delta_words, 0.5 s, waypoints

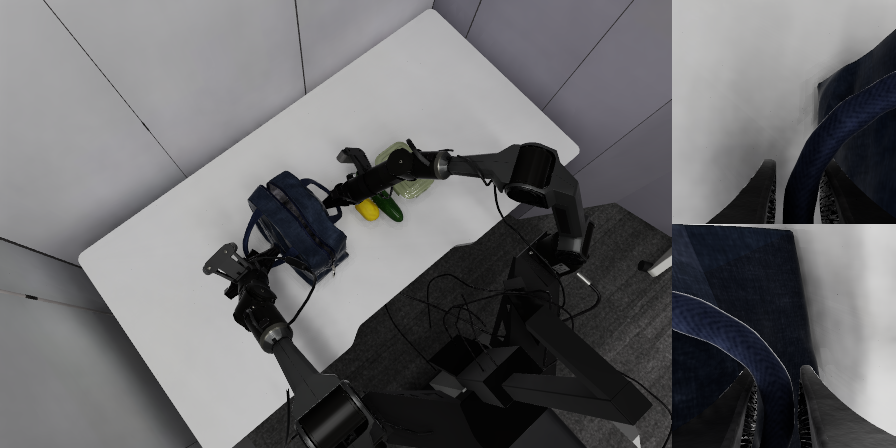R -9 1054 365, -72 67 -16, 60 73 33, 15. L -184 1003 218, -19 80 56, 72 -27 64, 17. Camera 1138, 0 96 28, 100 0 0

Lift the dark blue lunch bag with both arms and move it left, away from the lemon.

R up 8 tipaway 0 close 15 L right 2 up 8 away 2 cw 1 close 17
